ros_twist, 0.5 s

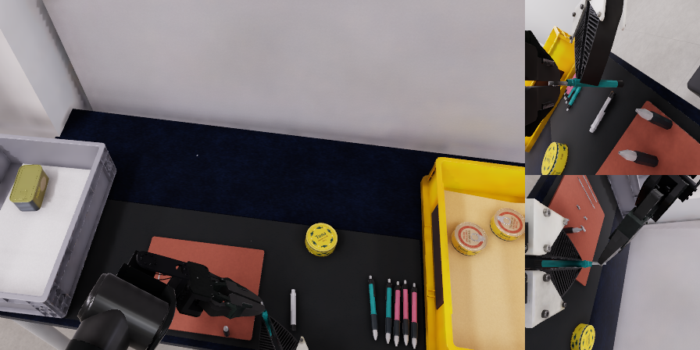R 422 14 88, 85 47 -24, 49 -87 0, 10. L 445 39 130, 10 -82 -57, 84 38 -39, 5. Camera 167 -16 1001, 54 9 -83, 16 -99 0

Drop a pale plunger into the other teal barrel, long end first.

right_twist: {linear: {x: 0.000, y: 0.000, z: 0.000}, angular: {x: 0.00, y: 0.00, z: 0.00}}
right_gripper: {position: 0.000}
left_twist: {linear: {x: -0.002, y: -0.003, z: -0.008}, angular: {x: 0.00, y: 0.00, z: 0.00}}
left_gripper: {position: 0.000}
